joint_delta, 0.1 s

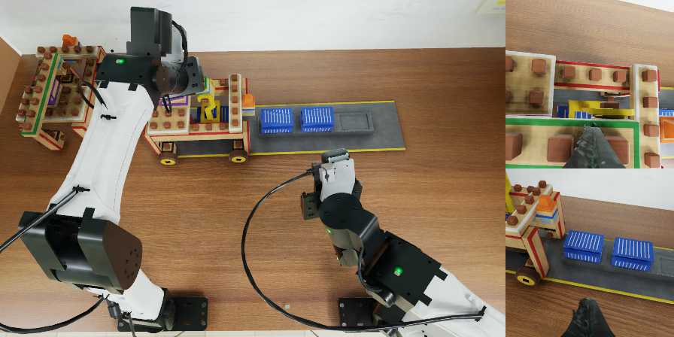R joints 48 54 38 -13 32 17, 271 -79 233, 89 19 -42, 21 -98 1, 0. L joints -7 106 102 -49 6 -15, 480 176 237, 58 -17 -80, 4 -97 23, 0. Camera 60 36 785, 36 1 -93, 0 -100 -1

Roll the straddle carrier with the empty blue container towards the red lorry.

L484504493507468504500
